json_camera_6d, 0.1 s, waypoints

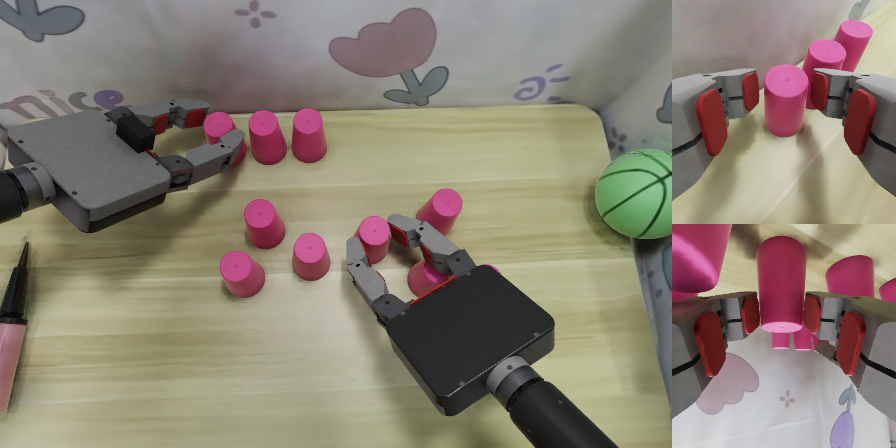R 55 19 668, -43 -49 76, -87 46 -19, 45. L -175 -144 705, 52 -38 76, 74 65 -18, 54. Camera 707, 3 -30 -95
{"right": {"position": [0.055, 0.019, 0.668], "rotation": [0.260, 0.742, 0.618, -0.867, 0.461, -0.189], "gripper": 0.045}, "left": {"position": [-0.175, -0.144, 0.705], "rotation": [0.422, -0.660, -0.621, 0.741, 0.646, -0.183], "gripper": 0.054}}

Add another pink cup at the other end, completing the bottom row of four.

{"right": {"position": [0.055, 0.019, 0.668], "rotation": [0.268, 0.740, 0.617, -0.868, 0.463, -0.179], "gripper": 0.042}, "left": {"position": [-0.175, -0.144, 0.704], "rotation": [0.418, -0.659, -0.625, 0.744, 0.644, -0.181], "gripper": 0.060}}
